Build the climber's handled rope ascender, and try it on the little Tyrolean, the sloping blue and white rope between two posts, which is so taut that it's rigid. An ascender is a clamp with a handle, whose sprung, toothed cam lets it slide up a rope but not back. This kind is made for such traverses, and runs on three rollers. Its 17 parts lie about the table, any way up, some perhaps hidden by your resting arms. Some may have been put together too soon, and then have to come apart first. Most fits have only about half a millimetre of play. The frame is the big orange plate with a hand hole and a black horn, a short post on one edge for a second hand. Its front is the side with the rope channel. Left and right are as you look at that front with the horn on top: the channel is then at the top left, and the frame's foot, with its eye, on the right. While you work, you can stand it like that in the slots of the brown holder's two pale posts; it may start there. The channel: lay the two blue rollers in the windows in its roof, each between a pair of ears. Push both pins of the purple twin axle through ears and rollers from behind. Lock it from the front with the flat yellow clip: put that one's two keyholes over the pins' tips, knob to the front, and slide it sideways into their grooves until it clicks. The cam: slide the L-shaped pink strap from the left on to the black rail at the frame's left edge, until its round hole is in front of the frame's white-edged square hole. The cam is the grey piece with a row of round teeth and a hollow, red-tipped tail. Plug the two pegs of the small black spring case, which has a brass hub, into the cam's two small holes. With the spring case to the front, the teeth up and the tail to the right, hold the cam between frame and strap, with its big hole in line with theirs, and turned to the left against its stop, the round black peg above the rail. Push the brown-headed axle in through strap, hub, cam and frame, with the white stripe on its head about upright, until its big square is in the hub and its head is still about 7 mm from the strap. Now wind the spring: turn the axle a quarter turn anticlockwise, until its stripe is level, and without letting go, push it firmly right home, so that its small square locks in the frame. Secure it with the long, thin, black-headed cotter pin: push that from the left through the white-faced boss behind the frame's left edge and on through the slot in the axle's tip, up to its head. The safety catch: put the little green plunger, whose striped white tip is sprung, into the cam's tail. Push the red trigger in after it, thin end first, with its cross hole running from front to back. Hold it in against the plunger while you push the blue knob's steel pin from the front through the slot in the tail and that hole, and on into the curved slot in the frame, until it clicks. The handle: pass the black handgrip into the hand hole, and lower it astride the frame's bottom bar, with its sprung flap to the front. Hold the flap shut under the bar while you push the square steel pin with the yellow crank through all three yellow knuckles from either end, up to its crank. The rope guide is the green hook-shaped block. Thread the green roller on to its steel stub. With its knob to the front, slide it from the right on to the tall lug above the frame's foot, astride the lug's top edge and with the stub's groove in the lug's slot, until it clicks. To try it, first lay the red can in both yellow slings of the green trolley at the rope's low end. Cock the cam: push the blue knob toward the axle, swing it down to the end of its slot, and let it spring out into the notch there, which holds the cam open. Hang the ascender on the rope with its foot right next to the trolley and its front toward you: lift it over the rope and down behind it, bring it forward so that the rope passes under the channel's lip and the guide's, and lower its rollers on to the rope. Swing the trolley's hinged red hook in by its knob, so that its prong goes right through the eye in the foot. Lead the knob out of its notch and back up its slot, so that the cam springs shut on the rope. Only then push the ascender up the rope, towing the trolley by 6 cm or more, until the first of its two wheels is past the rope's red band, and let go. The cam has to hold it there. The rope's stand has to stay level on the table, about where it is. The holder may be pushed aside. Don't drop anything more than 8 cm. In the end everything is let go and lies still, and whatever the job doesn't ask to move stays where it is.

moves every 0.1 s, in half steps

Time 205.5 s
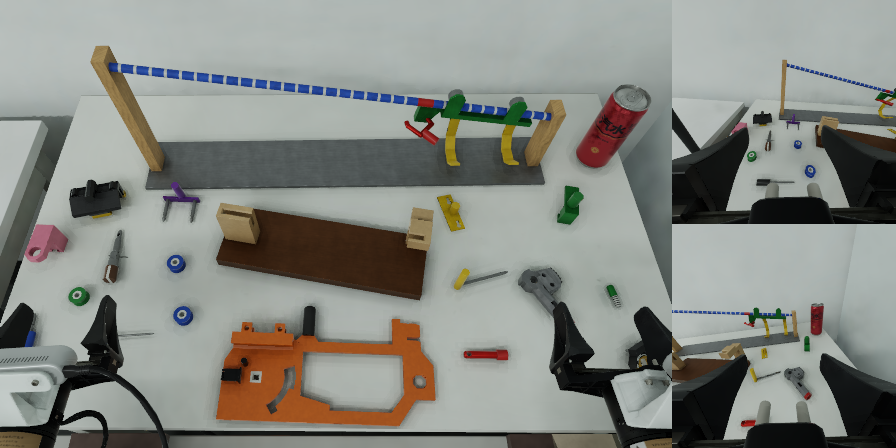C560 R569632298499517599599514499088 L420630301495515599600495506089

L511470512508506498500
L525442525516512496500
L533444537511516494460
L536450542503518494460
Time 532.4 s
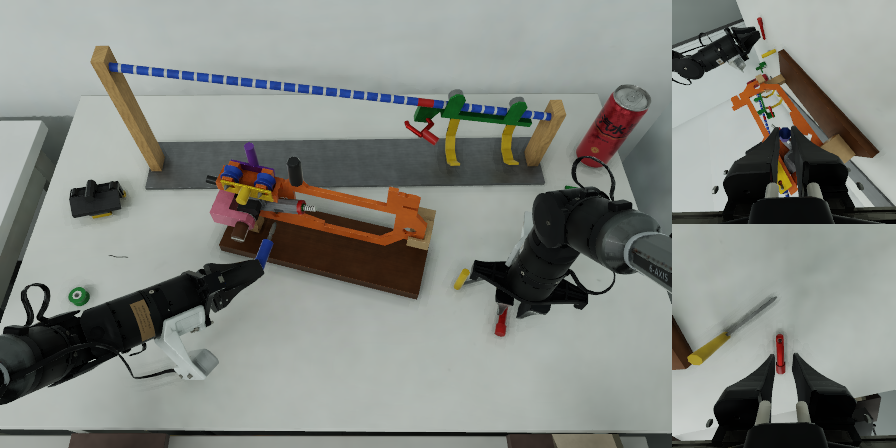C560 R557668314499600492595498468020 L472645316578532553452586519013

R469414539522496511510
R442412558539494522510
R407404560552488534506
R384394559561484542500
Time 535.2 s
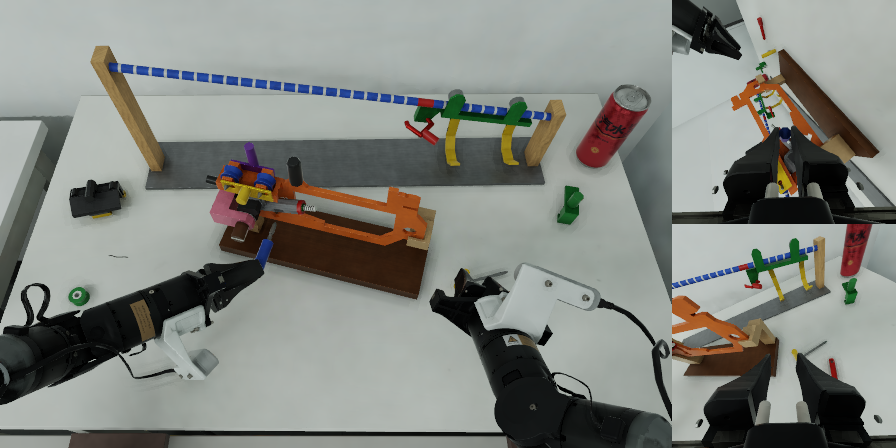C560 R540647314499555584593532480029 L472645316578532553452586519013

R557584467488504443500
R548576470488504456500
R537562480492508472500
R532554488498512483500
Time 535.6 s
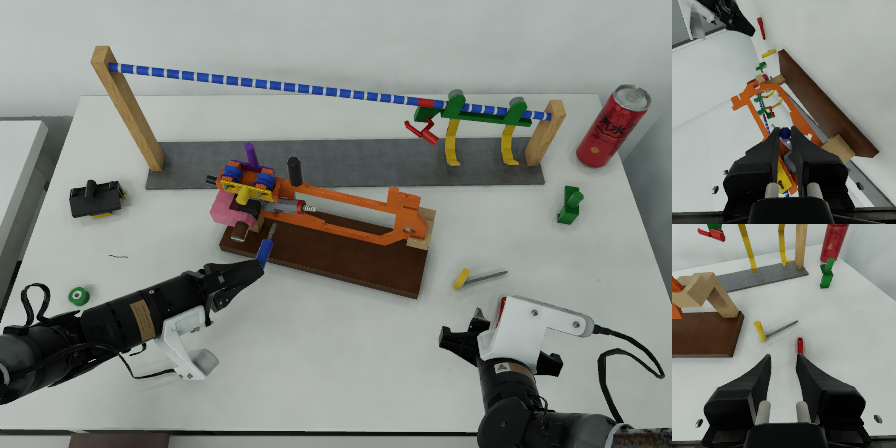C560 R548663307515563576597507475029 L472645316578532553452586519013

R526542493500512491500
R521532498501510493500
R517520502505506493500
R517512507506506490500
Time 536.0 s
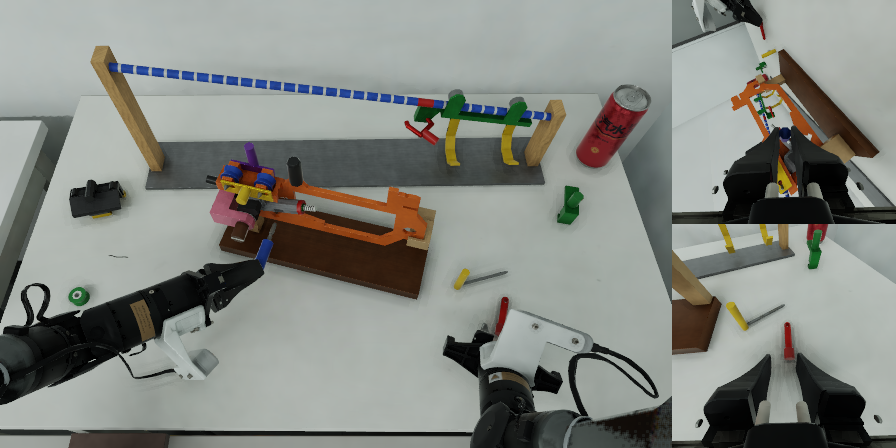C560 R551671304523567570594504466029 L472645316578532553452586519013

R515500510509502491500
R508492511509498491500
R507488512511496490500
R507488512511496490500
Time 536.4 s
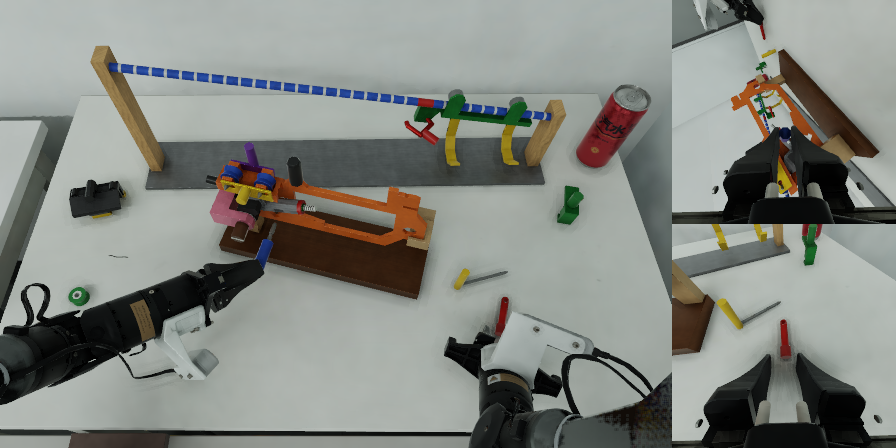C560 R552673304525568569593504463029 L472645316578532553452586519013

R506488515511496490500
R506486515511496490500
R505486513509496491500
R505488509506498494500
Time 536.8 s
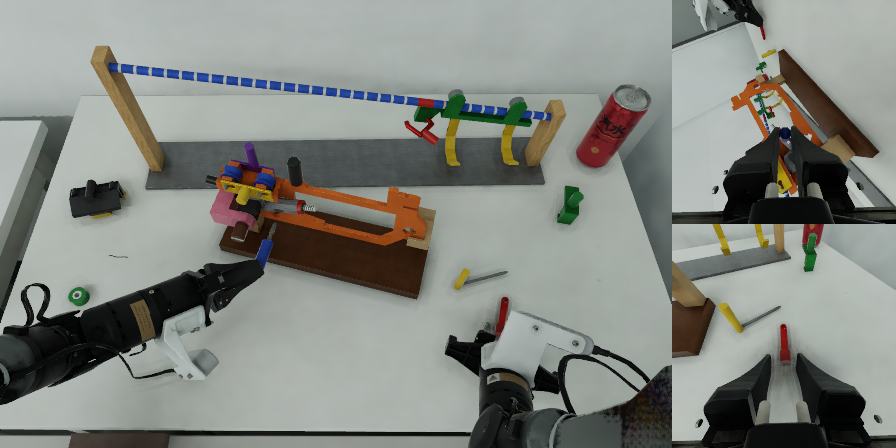C560 R553672305526565571593503464029 L472645316578532553452586519013

R503494505
R501498502
hold
hold
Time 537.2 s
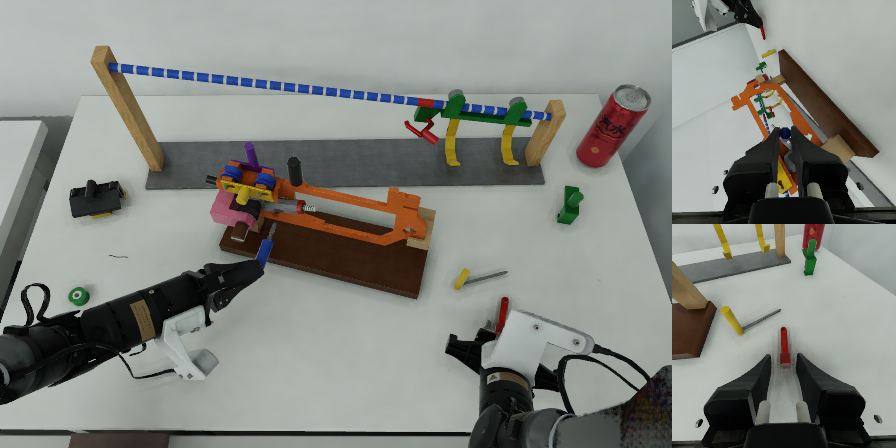C560 R553671305526564572593502464029 L472645316578532553452586519013

hold
R502504504500496500500
R504506507500494500500
R504508507
R504508507
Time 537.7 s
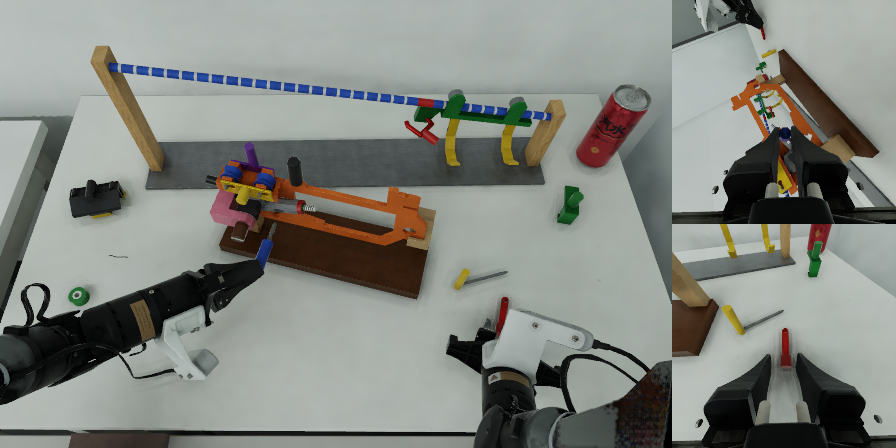C560 R553672306524563574595501468029 L472645316578532553452586519013

R505508504499500503500
R504508503
R504508503
R504506503497500504500
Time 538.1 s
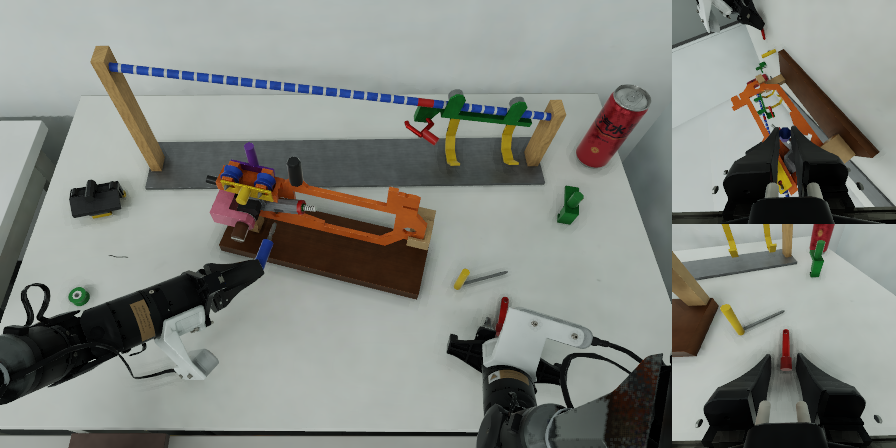C560 R554673307523563574595501470029 L472645316578532553452586519013

R505506502
R504506500
R502506499
R504506498
